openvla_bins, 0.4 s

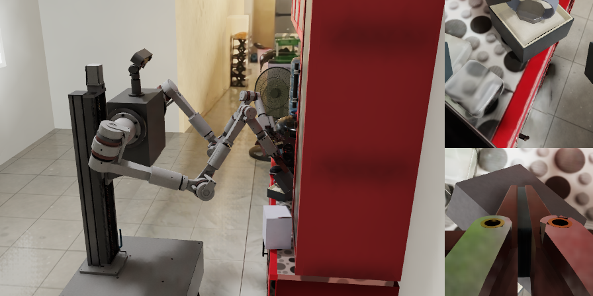R 266 90 1951, 56 76 32, 7 34 -94, 0. L 232 30 2076, 21 88 -43, -95 10 -28, 77. Base. Head 0 35. Camera 884, 0 -94 -34

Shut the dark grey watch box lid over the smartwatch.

116 132 141 128 128 128 0 128 128 128 128 128 128 255 128 128 128 128 128
